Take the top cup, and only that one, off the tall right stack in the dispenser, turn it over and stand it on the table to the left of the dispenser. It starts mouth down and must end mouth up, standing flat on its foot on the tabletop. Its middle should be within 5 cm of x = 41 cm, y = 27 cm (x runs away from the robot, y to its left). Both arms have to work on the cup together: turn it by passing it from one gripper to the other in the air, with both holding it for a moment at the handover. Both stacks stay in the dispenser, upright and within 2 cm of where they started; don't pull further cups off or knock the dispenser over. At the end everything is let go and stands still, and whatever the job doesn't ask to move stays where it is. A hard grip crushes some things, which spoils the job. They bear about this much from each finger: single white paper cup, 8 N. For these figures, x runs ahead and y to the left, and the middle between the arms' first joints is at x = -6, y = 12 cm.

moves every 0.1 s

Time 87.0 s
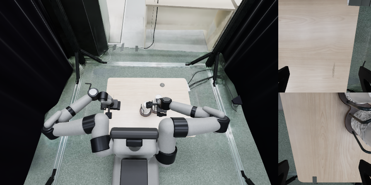C560 R546761362500600499500501600089e600673310 L456760365500600501400500501089e395694307

R500492503
R501484505
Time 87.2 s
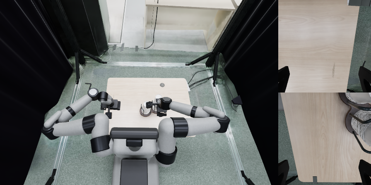C560 R546760363500600499501501600089e600673310 L456760365500600501400500501089e395694307

R502471526 L499501499
R502464545
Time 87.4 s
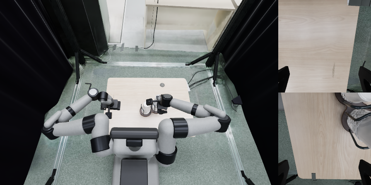C560 R546754368500600498501502600089e599671311 L456760365500600501400500501089e395694307

R504472562e486492525
R501484562e483500531
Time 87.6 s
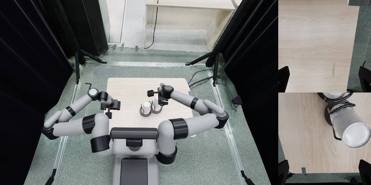C560 R548748382501600500502500600089e597670316 L456760365500600501400500501089e395694307

R499498555
R498508549
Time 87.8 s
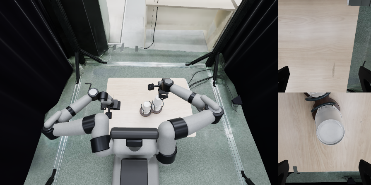C560 R549748393501600500501500600089e594671322 L456760365500600501400500501089e395694307

R497515529
R497518512
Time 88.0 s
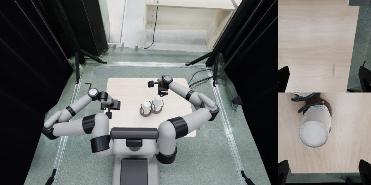C560 R549750398500600500501500600089e592674325 L456760365500600501400500501089e395694307

R496511502
R499505501
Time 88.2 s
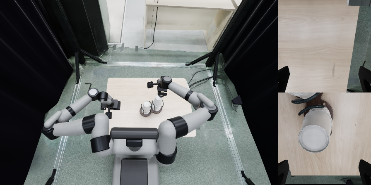C560 R548752398500600499501501600089e591676326 L456760365500600501400500501089e395694307

hold
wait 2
R497507496
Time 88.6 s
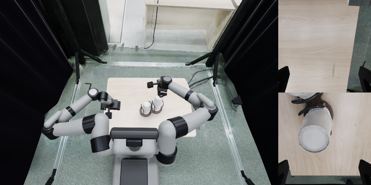C560 R548753398500600499501501600089e591676326 L456760365500600501400500501089e395694307

R494513490
R493526488
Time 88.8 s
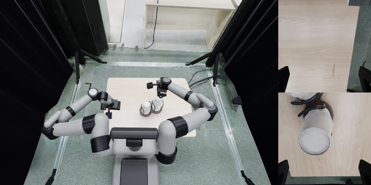C560 R547755397500600500501500600089e591677326 L456760365500600501400500501089e395694307

R493537486
R497540491
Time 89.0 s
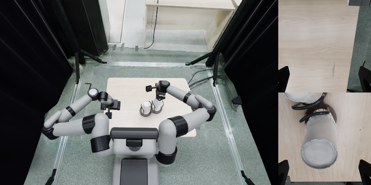C560 R546762395500600500500500600089e591681327 L456760365500600501400500501089e395694307

R498538494
R501527499501501500475
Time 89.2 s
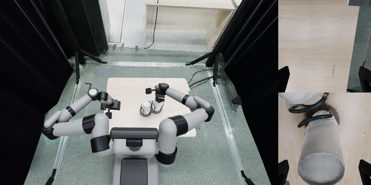C560 R546769394500600499501501600083e591684327 L456760365500600501400500501089e395694307

R501519499501500500475
R503510499500500500486
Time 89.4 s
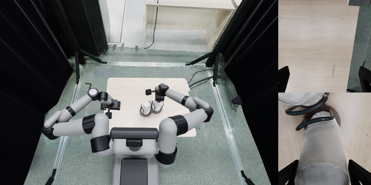C560 R546772394500600500501500600062e591686328 L456760365500600501400500501089e395694307

R505504499
R504501500
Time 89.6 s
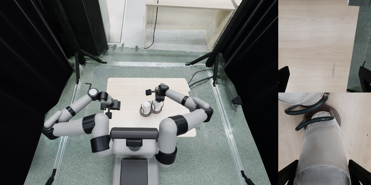C560 R546772394500600500501500600062e591686328 L456760365500600501400500501089e395694307

R502501500
R503501499500500500494
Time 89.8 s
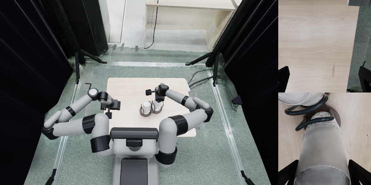C560 R546772394500600500501500600061e591686328 L456760365500600501400500501089e395694307

R503501499500500500494
R503501499500500500495
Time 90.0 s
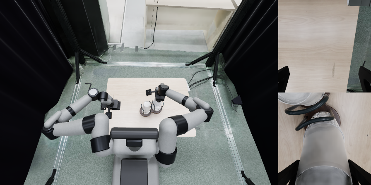C560 R546772394500600500500500600059e591686327 L456760365500600501400500501089e395694307

R502501499
R502501500
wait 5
R501497500
R500494499
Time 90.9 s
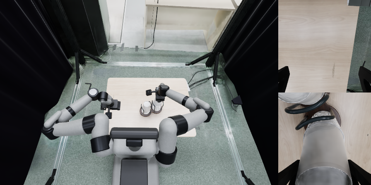C560 R547772394500600500500500600059e591686327 L456760364500600501400500501089e395694307

R499488499 L500497500499499496500
R498483500 L500494500498498493500e498482499
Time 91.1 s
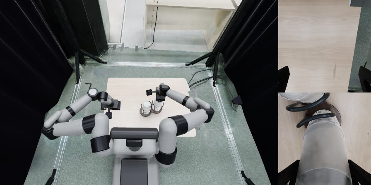C560 R547771394500600500501500600059e591685327 L457760364504600500400504500089e394692307

R497476501 L501486502496496484500e497473497
R498472500 L501480504495494478500
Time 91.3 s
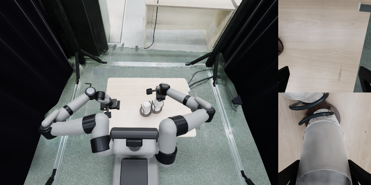C560 R547767394500600500501500600059e592682326 L458757364517598496401517497089e394688306

R498465500 L502474510494492476500
R497461499 L505474510493493475500
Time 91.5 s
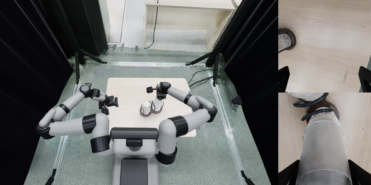C560 R548760394500600500501500600059e592679325 L458752365533594492406532490089e393684305

R497459500 L511475514494493474500
R496460499 L514476517494493474500
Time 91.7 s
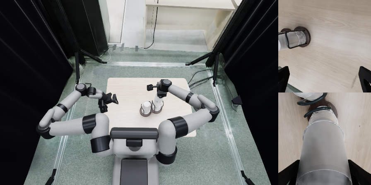C560 R548753394500600500501500600059e593675324 L460747368550586490414548484089e394686306

R493466498500500504500 L519480518494493473500
R489472496499500508500 L521482520494493473500
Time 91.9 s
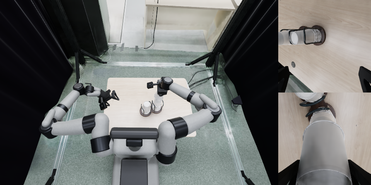C560 R546746394497600501502499600059e594672322 L463744372565576489424561477089e394691307

R484480494499500516500 L524485518494493473500
R479485492499499523500 L524487519494493472500
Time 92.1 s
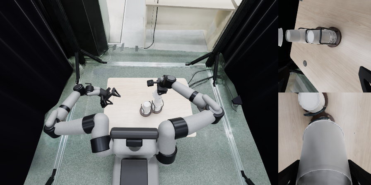C560 R543741394483599501501499600059e596671320 L467741376578562490438573471089e396697310

R478491491499499529500 L525487519494493472500
R479496489498500533500 L525492517492493472500
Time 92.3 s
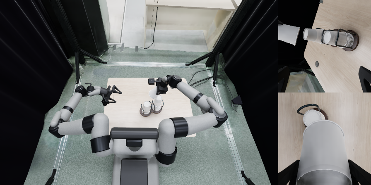C560 R538739393462593501501499600059e599673316 L472739379588546491454581464089e399704312

R478497489498500536500 L527492515493494472500
R478498489499500536500 L527492516494493472500
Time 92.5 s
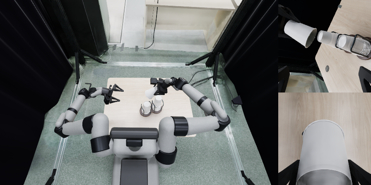C560 R533737391439579501500499600059e602675312 L476738382595529494471586458089e402711313

R481500491499500536500 L528493513494494475500
R483500492498500536500 L528495511494495477500
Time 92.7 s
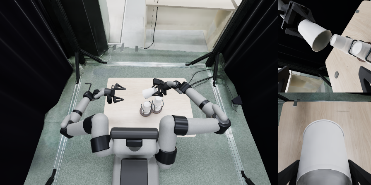C560 R529737389421561501500499600059e603679310 L482737385599513496486588454089e406718314

R484500494498500536500 L528495510496496484500
R483500494499500536500 L528496509498497489500
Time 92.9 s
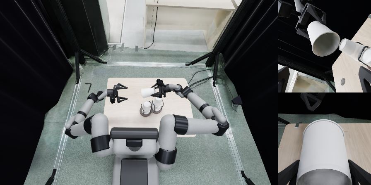C560 R527736389408540502502499600059e604685309 L487737386600503498496587451089e410724315

R485501494499499533500 L526497507499498495500
R485500493499498531500 L523497505
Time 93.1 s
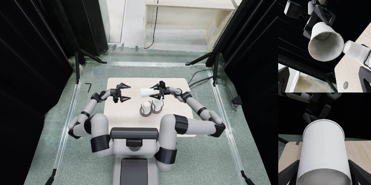C560 R525737388402518502502499600059e603693310 L492736387600501499499587451089e413726315

R490499496499498522500 L516498502
R493499497499498515500 L511498501
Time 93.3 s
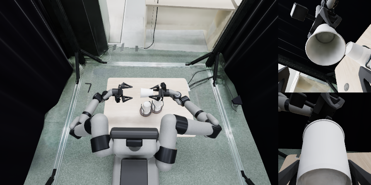C560 R523738387400505502502501600059e602699310 L495736388600501499499587451089e414727316

R495497498500498508500 L505499501
R496495499501498504500 L502499501
